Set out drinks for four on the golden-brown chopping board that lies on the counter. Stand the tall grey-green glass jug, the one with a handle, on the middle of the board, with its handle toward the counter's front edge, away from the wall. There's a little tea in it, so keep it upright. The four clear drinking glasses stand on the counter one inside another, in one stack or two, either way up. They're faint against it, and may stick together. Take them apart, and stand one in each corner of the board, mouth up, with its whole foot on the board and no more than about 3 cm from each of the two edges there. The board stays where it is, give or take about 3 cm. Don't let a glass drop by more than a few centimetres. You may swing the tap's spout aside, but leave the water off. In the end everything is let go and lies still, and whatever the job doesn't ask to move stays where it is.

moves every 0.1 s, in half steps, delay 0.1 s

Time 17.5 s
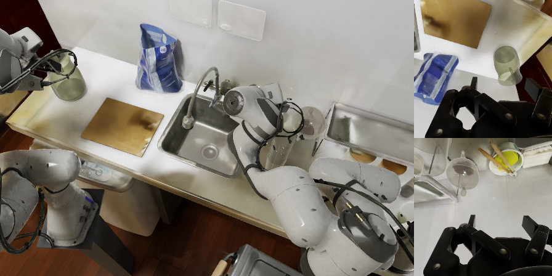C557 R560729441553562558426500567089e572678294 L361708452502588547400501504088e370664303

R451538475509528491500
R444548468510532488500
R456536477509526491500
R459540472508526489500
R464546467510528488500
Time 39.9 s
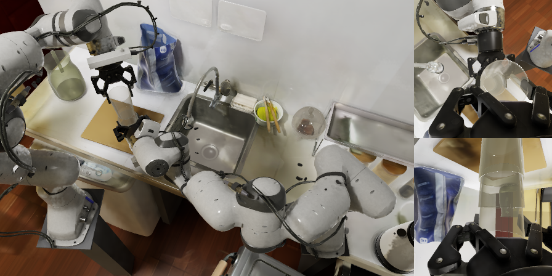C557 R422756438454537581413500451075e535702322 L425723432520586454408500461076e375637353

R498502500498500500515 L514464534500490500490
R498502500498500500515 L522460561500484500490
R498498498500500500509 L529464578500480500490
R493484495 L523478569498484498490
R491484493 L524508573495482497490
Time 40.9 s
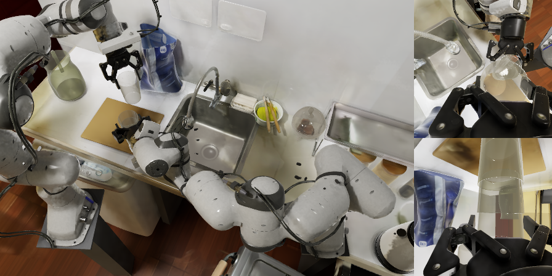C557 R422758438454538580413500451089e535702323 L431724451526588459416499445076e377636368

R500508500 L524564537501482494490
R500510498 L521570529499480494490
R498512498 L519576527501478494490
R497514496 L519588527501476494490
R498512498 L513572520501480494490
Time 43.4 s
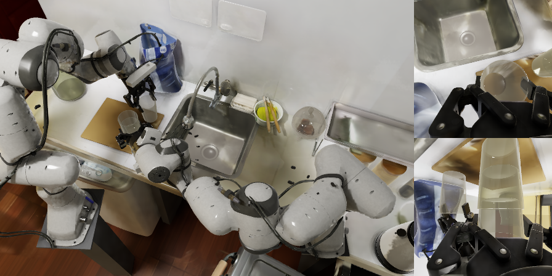C557 R422768438454538580413499451074e534710323 L438778467538587470439500421076e380645400

R500498500500500500460 L499516496505498495490
R500498500502500500460 L497512496503498495490
R500498500502500498460 L497510496504496497490
L497508496504496497490
L498508498506496497490
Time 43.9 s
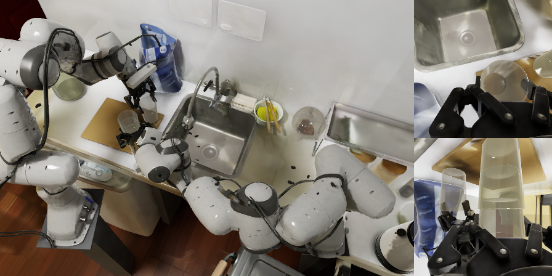C557 R422768438454538580413499451074e534710323 L438779467539587470438500421076e380645400

L498506498506496497490
L497506494
L499502494
L497502494
L497502494
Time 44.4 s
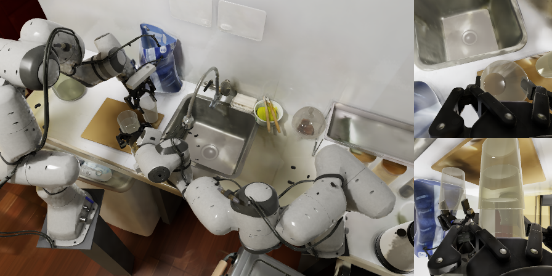C557 R421768438454538580413500450074e534710323 L438779467540587472440503420076e380645400

L497504494
L497504494
L497504496
L497504496
L497504496
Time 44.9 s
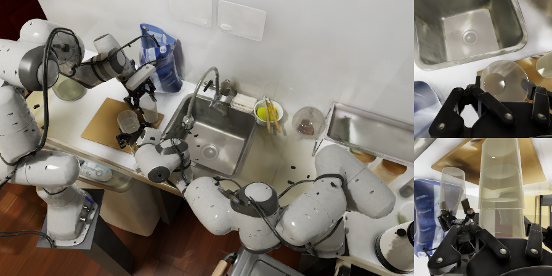C557 R421768438454538580413500450074e534710323 L438779467541587473440503420076e380644399

L497504496
L497504496
L497504496
L497504496
L497502496498500500514
L497502496498500500512
L497502496498500500512
L500500500498500500507
L500480512
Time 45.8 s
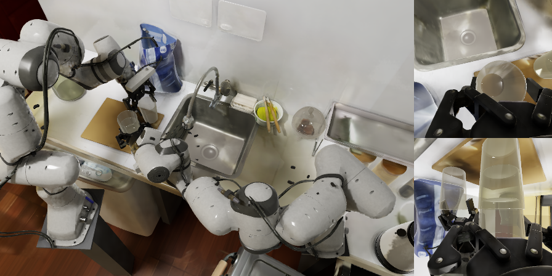C557 R421768438455538581413500451074e534710323 L437781464540587472440502420088e380644399

L497466519
L492446524
L488428524
L480406526
L476394524
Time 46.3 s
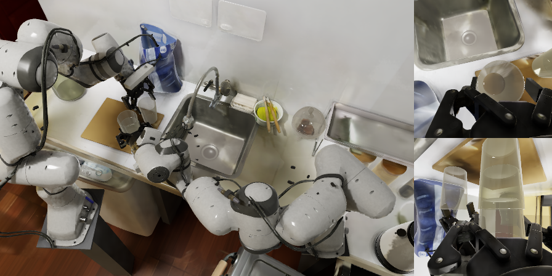C557 R421768438455538581413500451074e534710323 L437775466541587473440503420088e380643396

L470390515498506502500
L466392505498510502500
L461402486499520504500
L459412470497526505500
L456426450497536505500
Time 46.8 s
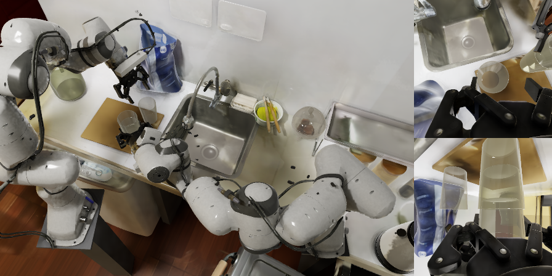C557 R421768438455538581413500451074e534710323 L431759465539587469434503425088e378640387

L453434437498544502500
L453444435498544502500
L456450438498540502500
L459458444499534504500
L465468461501524504500
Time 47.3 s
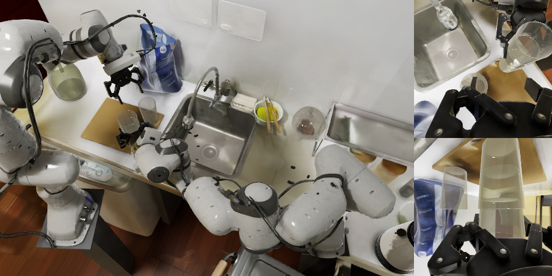C557 R421768438455538581413501451074e534710323 L425751454529586458417502444088e377638380

L471472468501520504500
L473474472501518504500
L474476474501518504500
L476476476501516504500
L478476477501514504500
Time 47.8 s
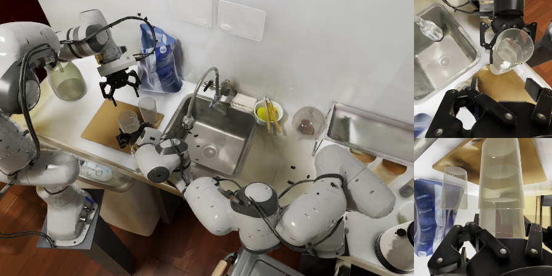C557 R422768438455538581413501451074e534710323 L422749449525586456412501453088e377637376

L480476479501514504500
L480478479501514504500
L481478481501514504500
L483480484501510504500
L486482490501506504500
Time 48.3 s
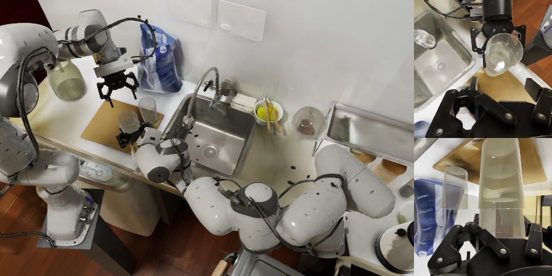C557 R422768438455538581413501451074e534710322 L421748446522586454409501459088e377637373

L489484494501504504500
L489484496501504504500
L489484496
L489484496
L493486497
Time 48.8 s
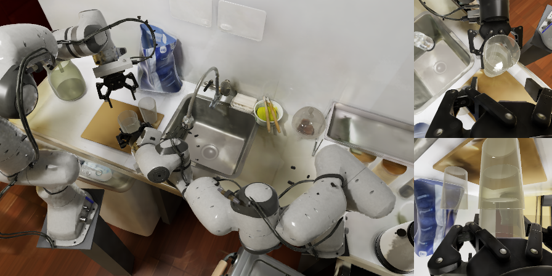C557 R422768438455538581413501451074e534710322 L420747445521586454408501461088e376636372

L496488501
L498494502
hold
hold
hold
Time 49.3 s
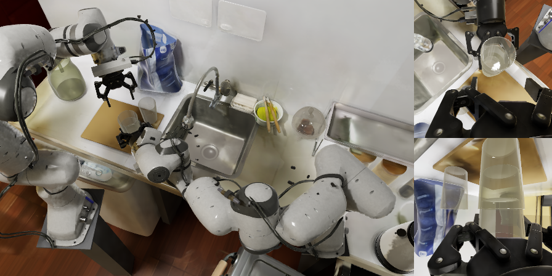C557 R422768438455538581413501451074e534710322 L419745445520587454408500461088e376636371

hold
hold
L503502504
L503502504
L503500504
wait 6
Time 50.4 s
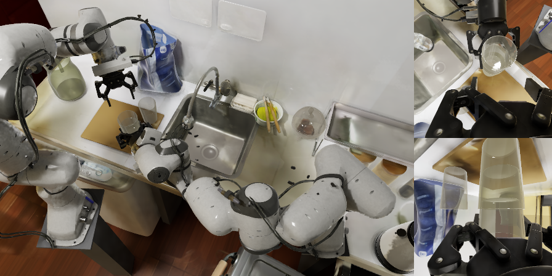C557 R422768438455538581413500451074e534710322 L419745445520586454408500461088e376636372

hold
L503510491
L507518483
L512534472
L515548465
L518558459
L521560456
L525552451504496497500
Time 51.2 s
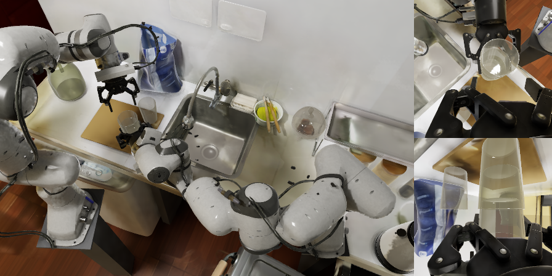C557 R422768438455538581413500451074e534710322 L421751440517586451407498463088e377636372

L527542451506496497500
L527528453506494497500
L523516456508494497500
L518508463507494495500
L513504470509494494500
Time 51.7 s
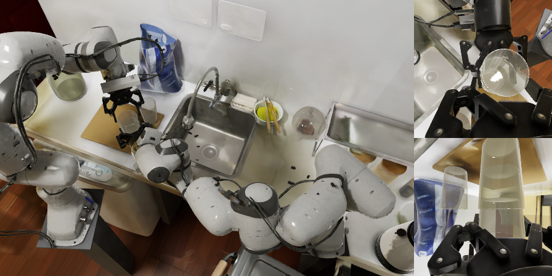C557 R422768438455538581413500451074e534710322 L425756433516585450407497464088e377636370

L511504478509494494500
L508506485508494497500
L508506489508494497500
L507508491508494497500
L507508493507494495460
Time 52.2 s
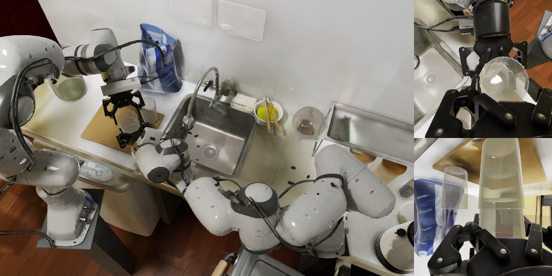C557 R422768438455538581413501451074e534710322 L425756431516585451407497464088e377636367

L507508493507494495460
L507506493507494495460
L505504493506496497460
L505504493506496497460
L507504495504498497460
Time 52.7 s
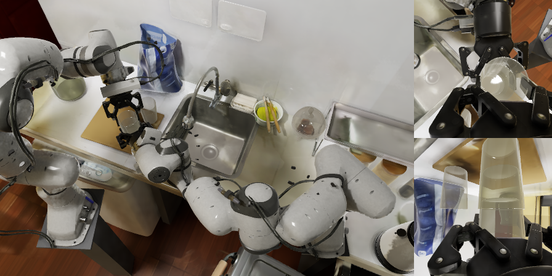C557 R422768438454538581413501450074e534710322 L425756430518587453407498462075e377636365

L507496495
L508488497
L508470497
L508450499
L508426499
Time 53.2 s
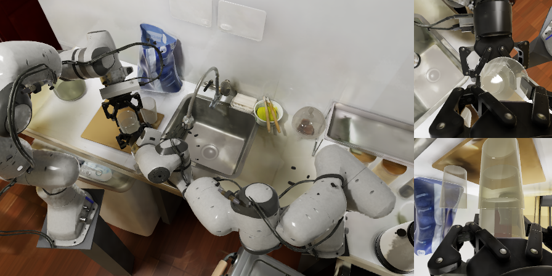C557 R421767438454537581413502450074e534710322 L425755430518588456408499462075e377636362

R502506502 L510410496495500497490
R502512502 L510404496493500497490
R506524501 L512402496491500497490
R508534501494502501490 L514402496491500497490
R510544500492502499490 L516404497491500497490
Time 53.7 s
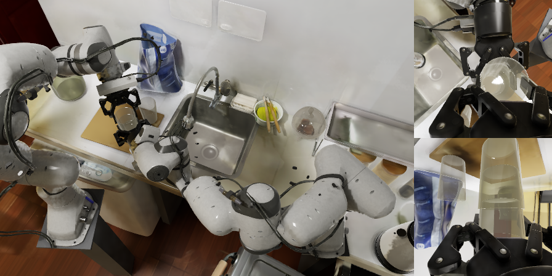C557 R421764438454536581413500450074e534709322 L425748430519588456408500461075e376636357

R506534499 L510420498494502499490
R499514496 L502440500494502501490
R495498493 L496452503492502501490
R494498491 L496456503490502502490
R495498493 L496456503490502502490
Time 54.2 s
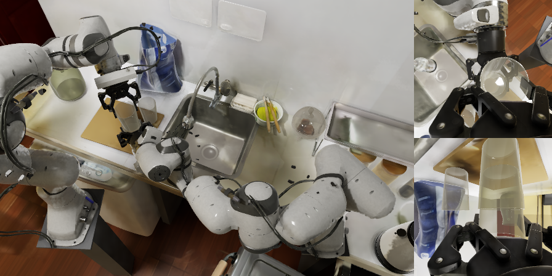C557 R422768439455538580413498451074e534709323 L427740429520588457408502461075e376637352

R495498493 L495456505492502501490
R497498494 L493462507492500503490
L493466507492500503490
L493470507492500503490
L491472508492502503490
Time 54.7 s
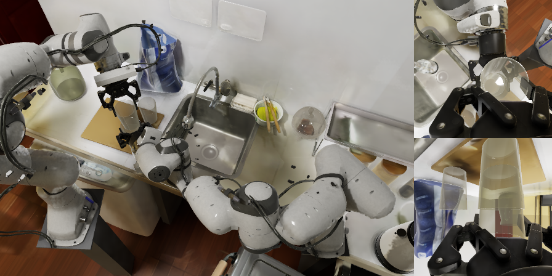C557 R421768438454538580413500450074e534709323 L427738429520588457408502461075e375637352

L491472508492502503490
L491472508492502503490
L491478508494502503490
L493488507
L493498505
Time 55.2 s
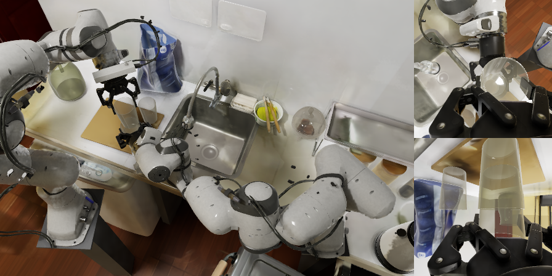C557 R421768438454538580413500450074e534709323 L427734429521587455408502460075e375637353

L494504503
L498504500
hold
hold
hold
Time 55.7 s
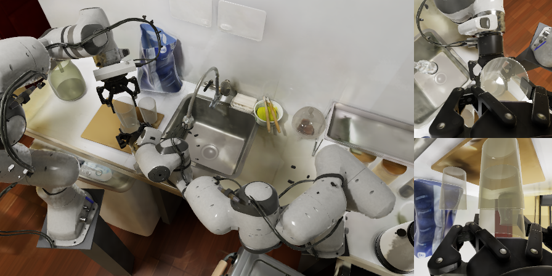C557 R421768438454538580413500450074e534709323 L426734430519586453408499462075e375636355

hold
hold
R502500502500502500515 L483500521500496500490
R502500502500502500515 L466500542
R502500502500502500515 L454504564500492498490
R502502500502500500509 L446508580498490498490
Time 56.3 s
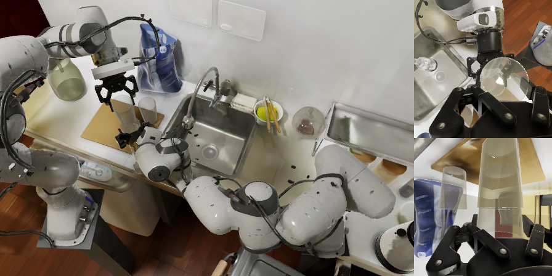C557 R421767438454538580413499450089e534709323 L423734434519587454409499459075e375636357

R504508499 L450512579497492496490
R504516499 L450520581495494497490
R504518499 L452526581497494496490
R502520500 L450532583497496496490
R502520500 L466526564
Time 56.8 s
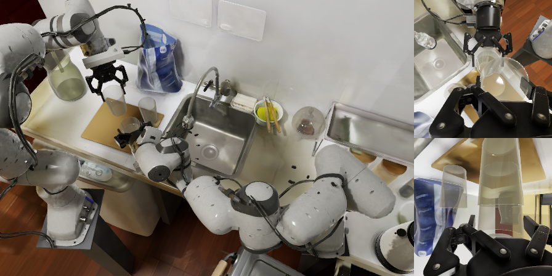C557 R422767438454538580413499450089e534709323 L412736447522586454412498453075e375636367

R500522500 L468534566499498496490
R500526500 L466540568501496496490
R500528500 L460548577501496496490
R498524500 L467540562
R498526500 L467548562501496496490
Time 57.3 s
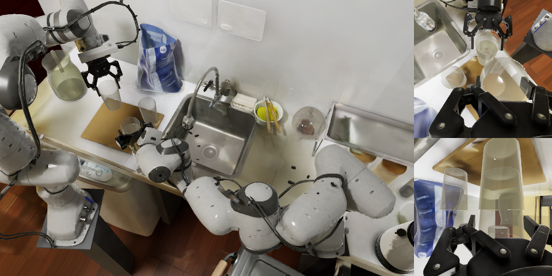C557 R422769438454538580413501450089e534710322 L405742457525585454414497449075e374637379

R496528501 L468554564501496496490
R496530501 L462562569503496495490
R494526501 L470550555
R492528501 L470556555501496496490
R492528499 L469560558501496496490
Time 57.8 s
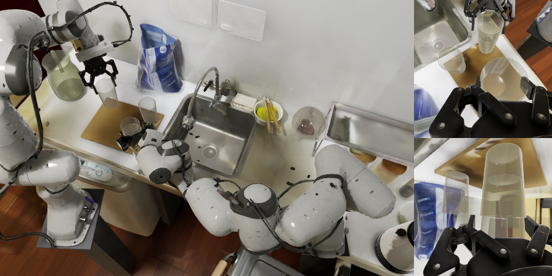C557 R423771438455539580413501450089e534712322 L399750466527585454417496445075e372640390

R490530500 L466568564503494495490
R490528500 L472556553
R488528500 L472560553503498495490
R488530498 L472566555503498495490
R486532498 L471570557503496495490
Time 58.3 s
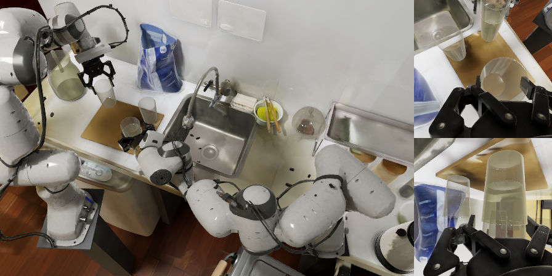C557 R423774438455539581413502451089e534713322 L393760474529584455419496441075e371645400

R486534498 L472574553503496495490
R486534500 L475570547
R486534500 L480562538503498495490
R486530502 L487546530
R486524502 L492538524
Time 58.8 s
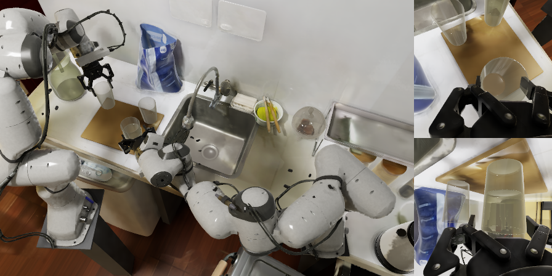C557 R424777438455538581413502451089e534715322 L389772481531584455422495438075e370650409

R486520502 L495532519505502495490
R484516503 L496530515505502495490
R484516501 L498530512505502495490
R484516503 L498524511505502495490
R486514504499500504460e494508513 L498522511505502495490
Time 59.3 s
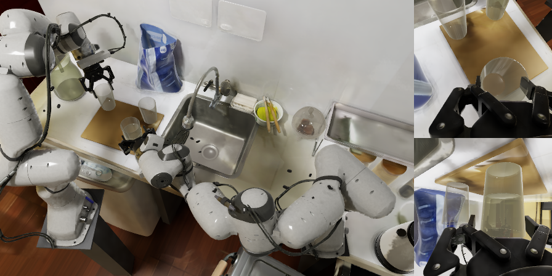C557 R423778437455538581413501451089e534717322 L388776482531584455422495438075e369652413

R491510506500500502460e494504513 L499522508505502495490
R493504505500500500460 L499522508505502495490
R497498505500500500460 L499520508505502495490
R498496502500500500460 L499518508505502495490
R500496500500500500460 L499514508505502495490
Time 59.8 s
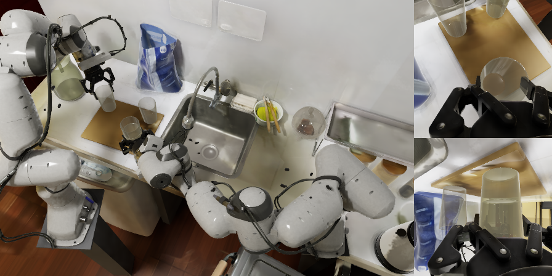C557 R421780438454538580413500451074e533718324 L388779482530584455422495438075e369653414

R502496498500500500460 L499510508505502495490
R502496498 L499508506505502495490
R502496498 L499508506505502495490
R502496498 L501506504505500495490
R502496498 L502504502
